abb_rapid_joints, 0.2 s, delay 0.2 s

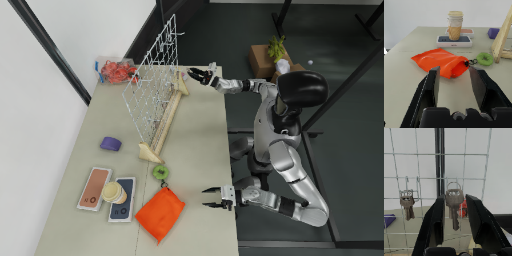R joints -6 -54 1 -20 49 -7 -30, 357 -266 256, 94 -14 32, -15 -99 0, 24. L joints 44 54 16 -44 -53 -3 23, 244 266 143, 98 11 -18, 11 -99 0, 36. Camera 276 420 885, 6 -52 -85, -99 -11 0
T_ROB_R: MoveAbsJ [-5.8,-54.1,0.9,-20.3,49.1,-6.6,-29.6], vmax, fine, tool0;
T_ROB_R: g_MoveTo 23.7;
T_ROB_L: MoveAbsJ [44.3,54.3,15.6,-43.8,-53.3,-3.5,23.1], vmax, fine, tool0;
T_ROB_L: g_MoveTo 36.2;

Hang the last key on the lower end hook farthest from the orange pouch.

T_ROB_R: MoveAbsJ [-9.5,-52.2,3.3,-15.5,47.5,-7.3,-27.9], vmax, fine, tool0;
T_ROB_R: g_MoveTo 19.1;
T_ROB_L: g_MoveTo 37.0;
